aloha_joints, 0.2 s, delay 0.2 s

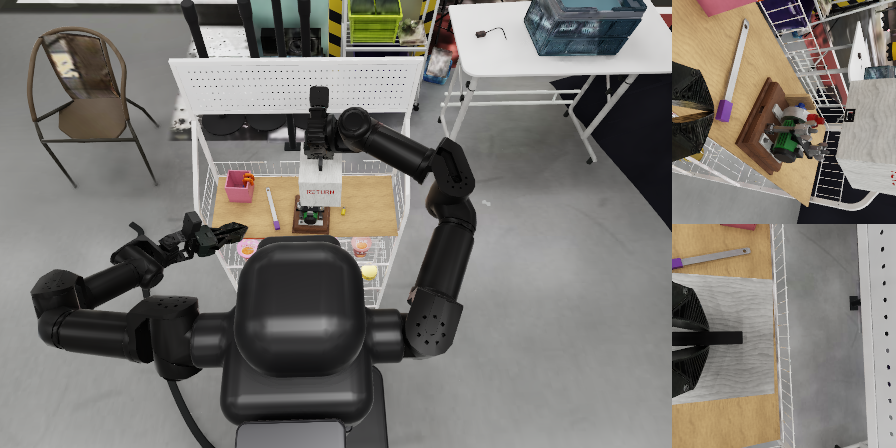R joints -98 -24 89 -81 -161 29 -81, 571 -40 333, 42 -2 -91, -4 -100 0, 12. L joints -42 77 -85 -101 58 -15 -20, 453 213 112, 51 -75 -42, -83 -56 0, 0. Camera -196 -49 1268, 50 -3 -87, -3 -100 2
[-0.735, 1.336, -1.484, -1.757, 1.008, -0.260, -0.345, 0.00, -1.713, -0.422, 1.558, -1.418, -2.814, 0.510, -1.416, 0.12]

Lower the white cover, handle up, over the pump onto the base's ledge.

[-0.735, 1.336, -1.484, -1.757, 1.008, -0.260, -0.345, 0.00, -1.740, -0.375, 1.604, -1.447, -2.832, 0.416, -1.412, 0.00]
